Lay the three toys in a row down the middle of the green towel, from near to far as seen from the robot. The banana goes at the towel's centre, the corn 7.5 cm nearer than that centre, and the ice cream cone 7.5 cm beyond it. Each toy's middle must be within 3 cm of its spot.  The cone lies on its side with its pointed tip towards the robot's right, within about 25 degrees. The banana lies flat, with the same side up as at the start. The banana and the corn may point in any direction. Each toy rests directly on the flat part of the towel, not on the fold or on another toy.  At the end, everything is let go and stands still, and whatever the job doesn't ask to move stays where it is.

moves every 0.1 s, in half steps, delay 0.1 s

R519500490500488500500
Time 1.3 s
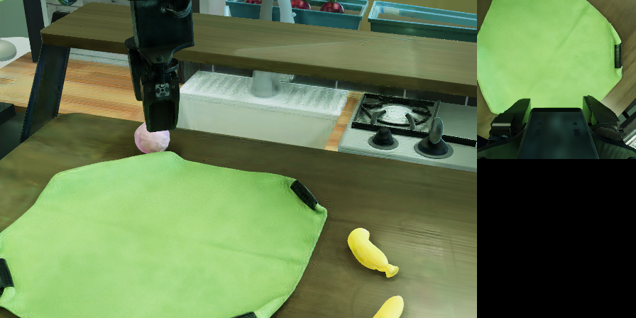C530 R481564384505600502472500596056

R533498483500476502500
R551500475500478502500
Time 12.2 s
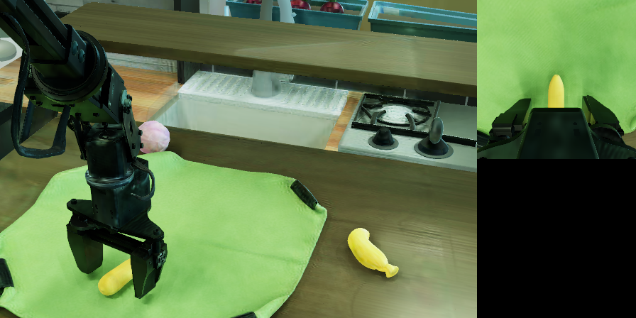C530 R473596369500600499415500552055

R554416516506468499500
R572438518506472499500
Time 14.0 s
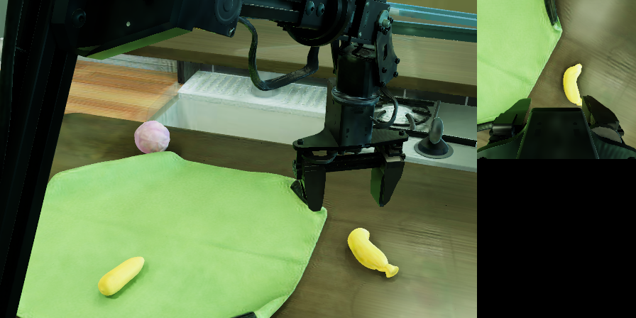C530 R524585381498600503402499480055

R526512495498492500500
R517510496498492500500
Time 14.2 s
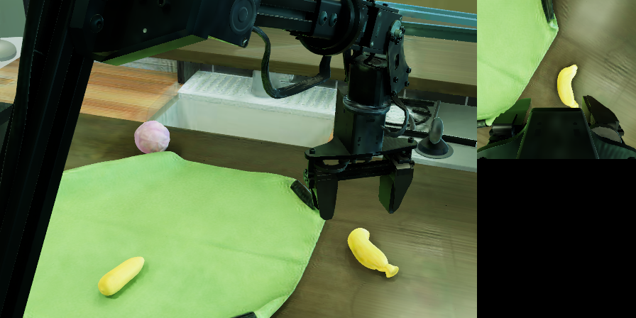C530 R526587380498600503403498477055

R513512497498492498500
R511514496500492498500
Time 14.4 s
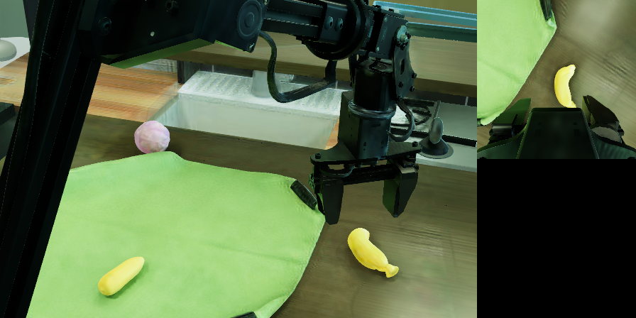C530 R526588380497600502403498475055

R509514496498492500500
R509514496498492500500
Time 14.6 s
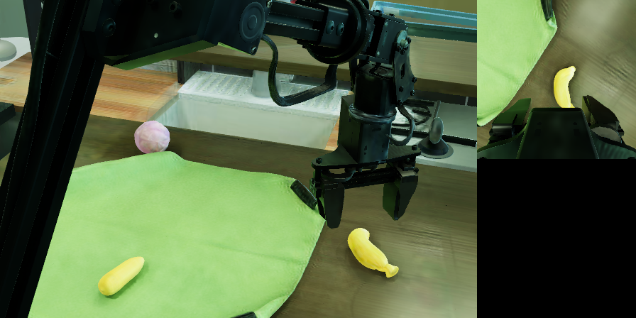C530 R526589381497600502404498473055

R509514496498492498500
R509508496
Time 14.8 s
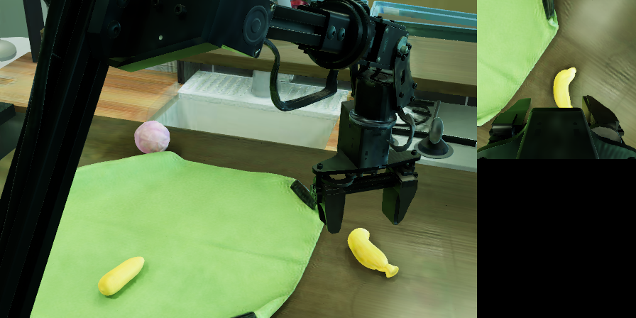C530 R526590381498600502404498471055

R508502494
R508502494
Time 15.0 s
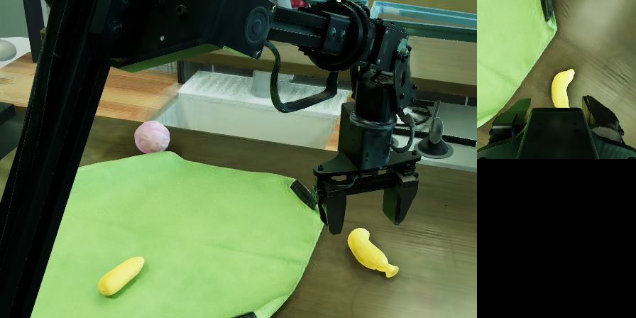C530 R527590381498600503404499470055

R508502494
R508502494
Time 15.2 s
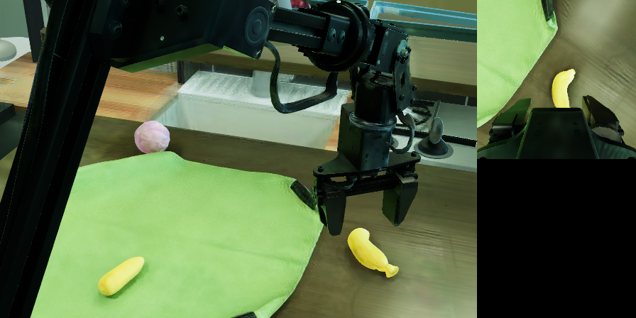C530 R526590381498600502405498470055

R508502494
R507502495
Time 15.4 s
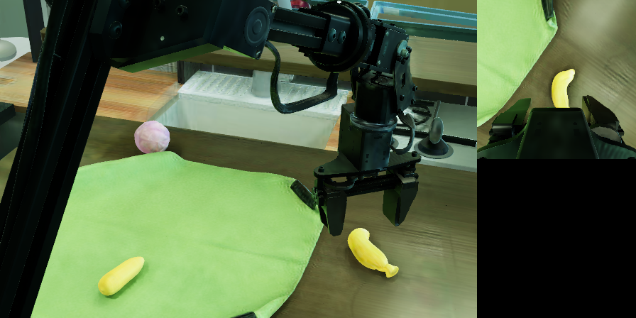C530 R527590381498600502405499470055

R505500497
hold
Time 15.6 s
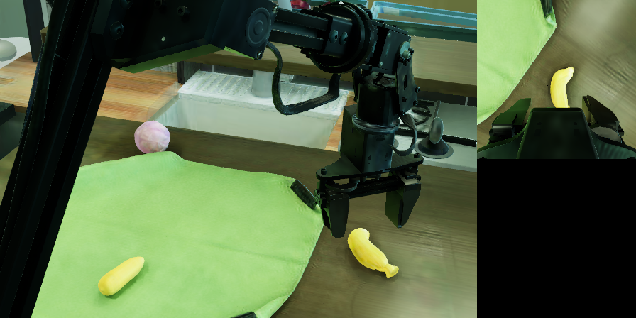C530 R527591380498600502405499470055

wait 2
R502512500
R502522498
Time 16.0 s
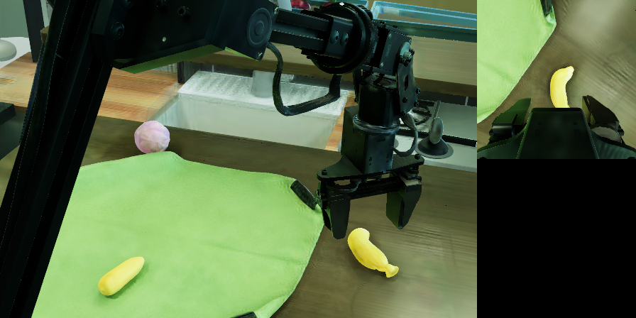C530 R528591380499600502405499469055

R503526497
R501524496
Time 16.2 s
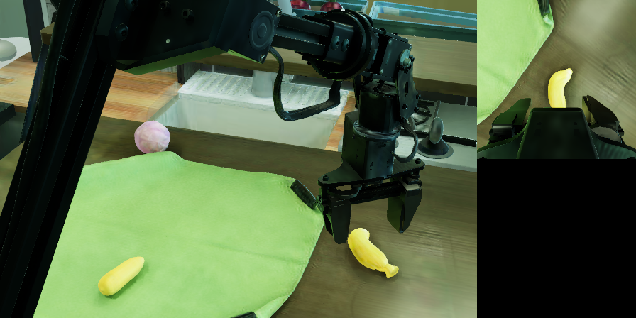C530 R528593380499600502405499469055

R500514498
R498514498
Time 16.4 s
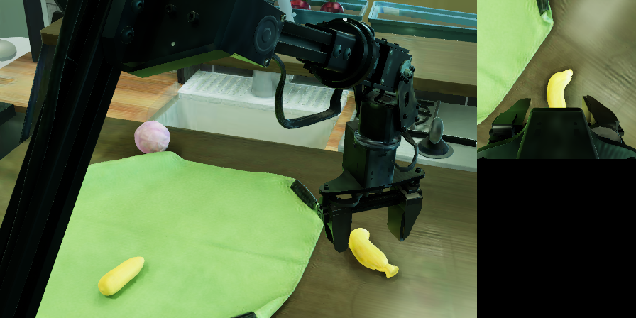C530 R528595380498600502405499469055

R498514500
R498518498
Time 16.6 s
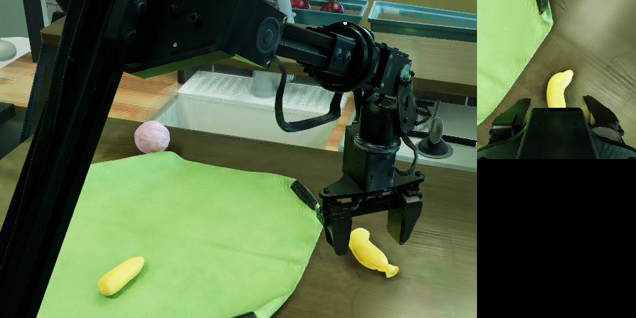C530 R528596380499600502405499469055

R498518498
R498514498
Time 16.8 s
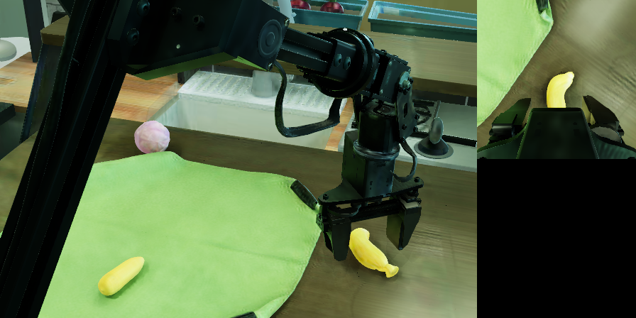C530 R528597380499600502405499469055

R500508500
R500504500
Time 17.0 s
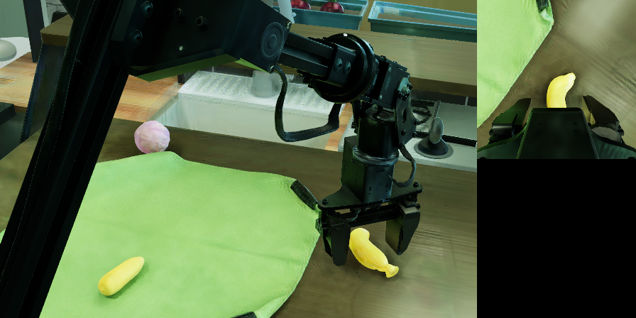C530 R528598380498600502405499469055

hold
hold
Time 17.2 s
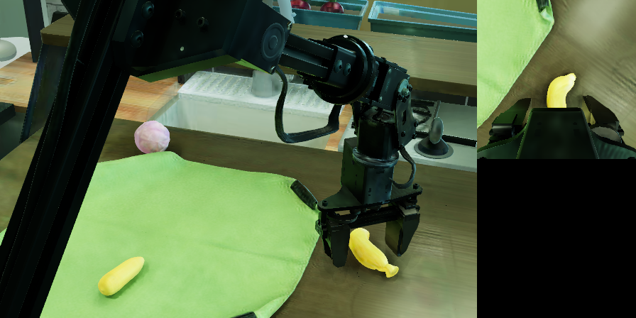C530 R528598380498600502405499469055

hold
R500500500502500502460
R500500500502500502460
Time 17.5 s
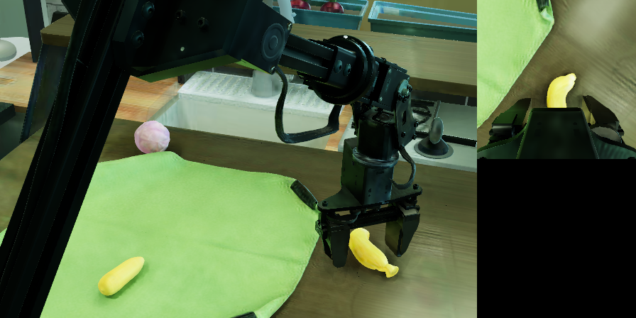C530 R528598380498600502405499469042

R500500500500502500460
R498500500500500500478
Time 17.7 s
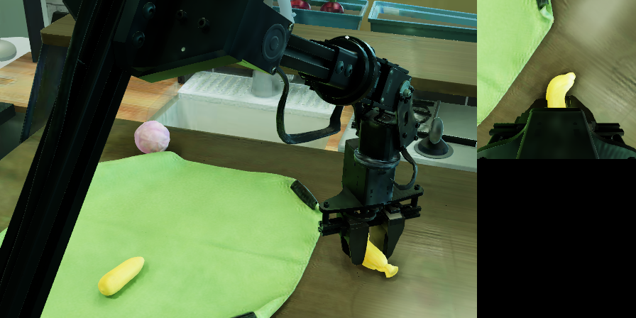C530 R528598380498600502405499469019

R498500500500500502482
R498500502500500500482
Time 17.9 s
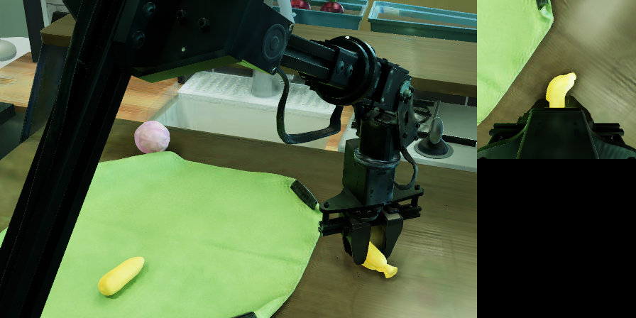C530 R528598380498600502405499469018

R500500502500500500482
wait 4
R496472499
R492444500
R466446507
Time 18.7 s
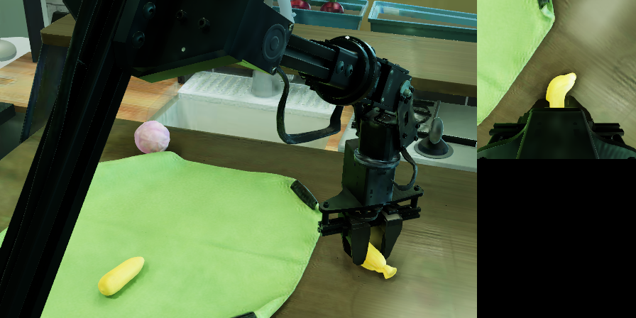C530 R527597378496600499405496469018

R447450517505500497490
R434458518
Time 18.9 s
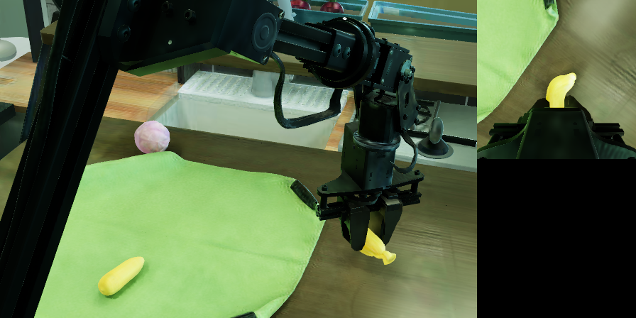C530 R525592379498600502404499471018

R422474519
R418484520
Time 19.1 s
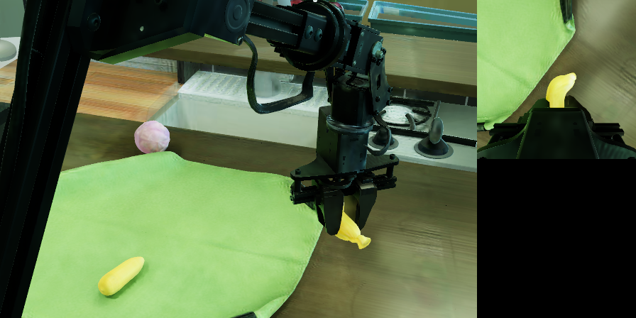C530 R518590381498600501405498470018

R416488520
R439488517
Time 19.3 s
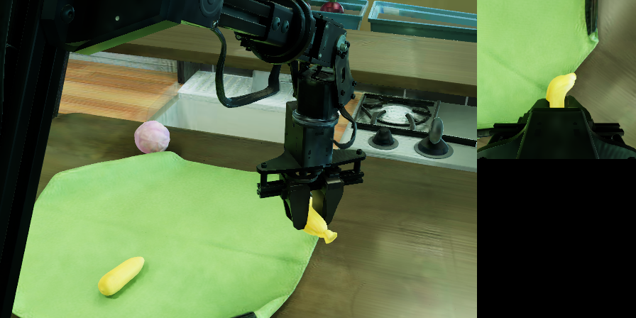C530 R511590382497600499404497471018

R439490517504496499490
R430490519
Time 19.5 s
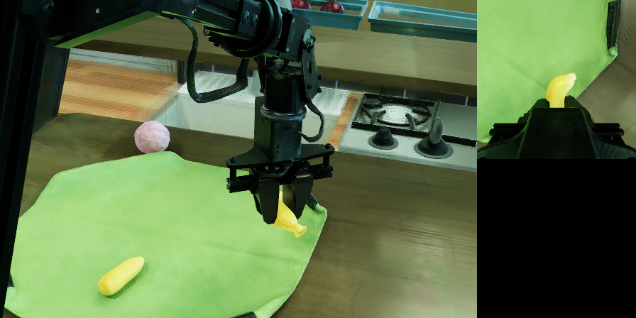C530 R506590383497600500405497470018

R418490518
R437490517504494499490
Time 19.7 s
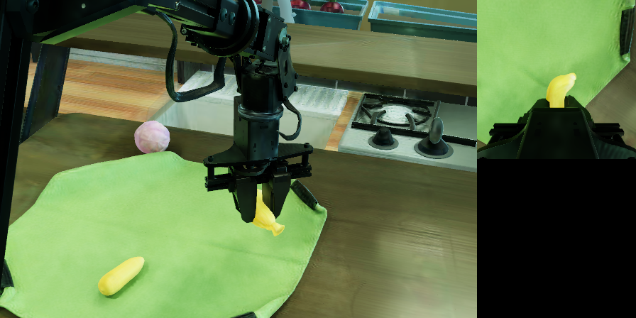C530 R500590384498600500404498471018

R435494516502494498490
R429496517
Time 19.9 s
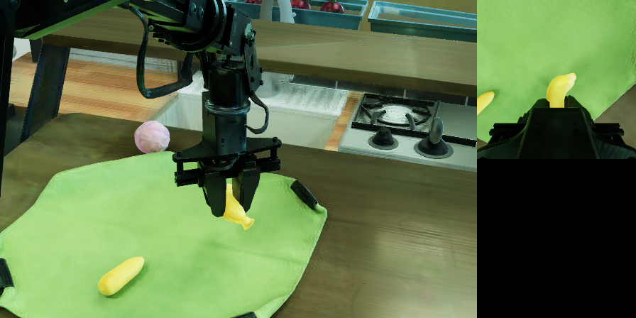C530 R494590386498600500405498470018

R425498516
R440496513504496501490
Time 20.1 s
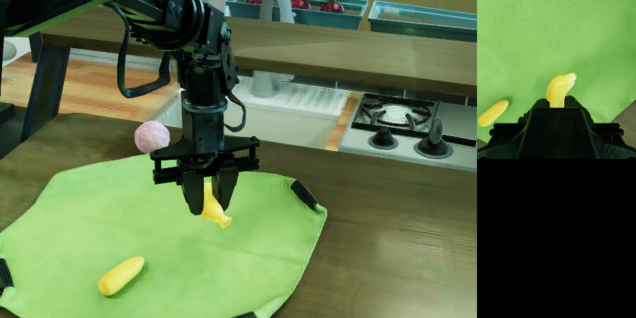C530 R488590387498600499405498470018

R455506508
R466516507
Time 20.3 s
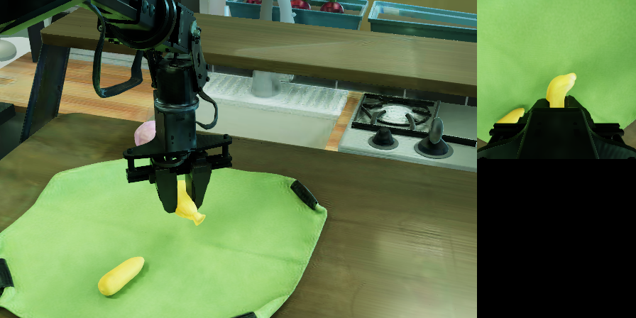C530 R484591388498600501405499469018

R470518506
R470518506
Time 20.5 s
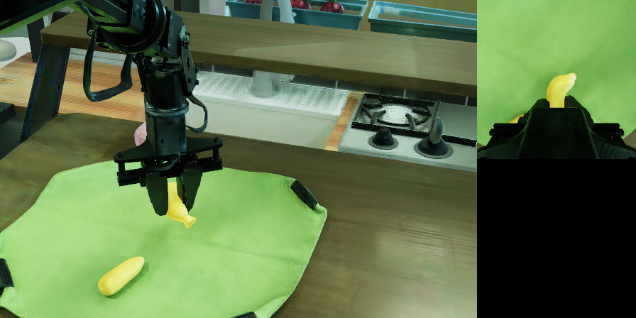C530 R482592389499600502405499469018

R477516503
R484516500
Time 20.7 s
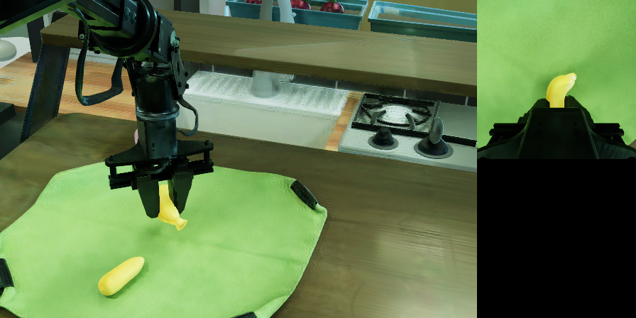C530 R480593389499600502405499468018

R490516500
R494516501
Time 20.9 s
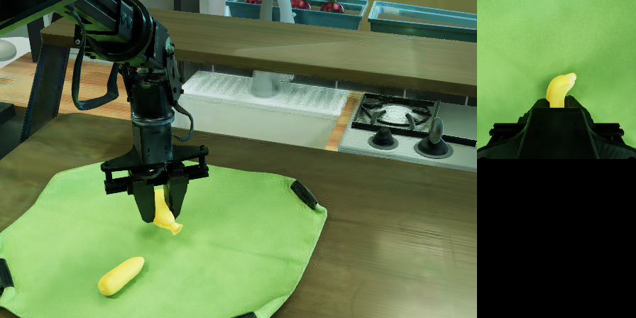C530 R480595389499600502405499468018

R494516499
R494516499
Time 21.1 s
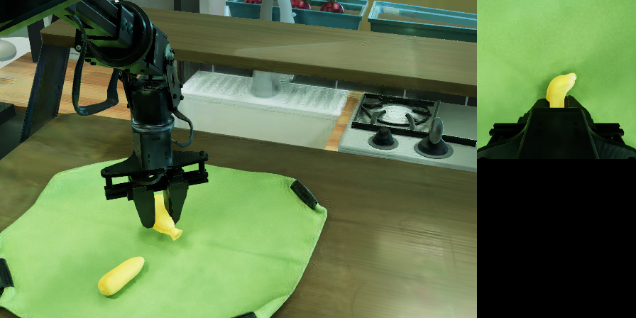C530 R480596389499600502405499468018

R494510499
R496504501
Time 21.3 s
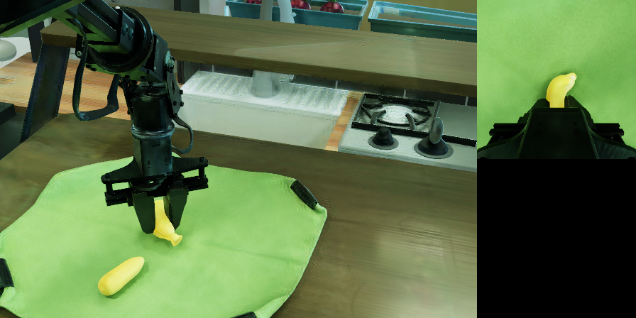C530 R480598389499600502405499468018

R496502501
R494500501
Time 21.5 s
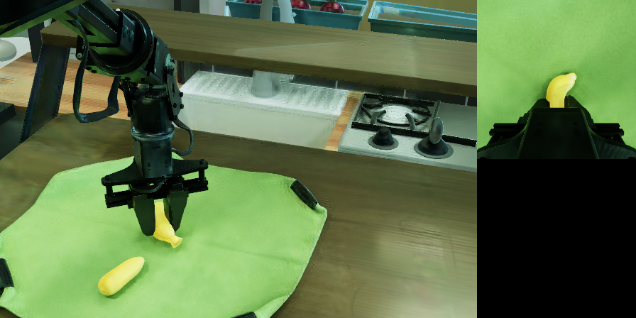C530 R480598389499600502405499468018

R494500501
R496500501
R496500501
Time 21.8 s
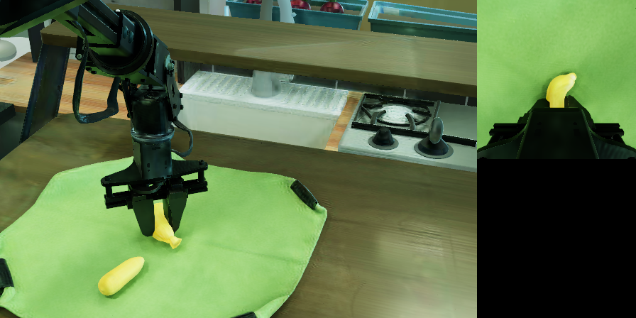C530 R479598389498600502405499469018

hold
hold
hold
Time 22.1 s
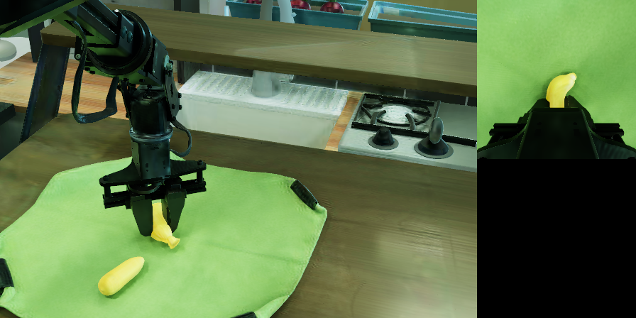C530 R479598389498600502405499469018

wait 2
R500500500500500500539
R500498500500500500539
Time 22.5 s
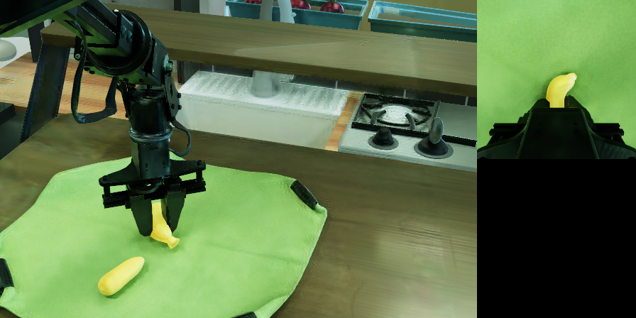C530 R479598389498600502405499469025

R500500500500500500531
R500498500500500500510
